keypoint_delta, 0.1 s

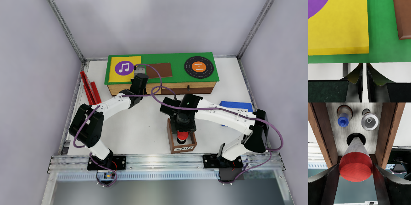R 120 799 289, 4 99 14, 99 -5 10, 56. L -101 828 581, -2 53 85, 100 4 0, 5. Camera 956, -2 87 50, 100 2 0

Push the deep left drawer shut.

R492511504551499500468500491 L501495503495495504504496503
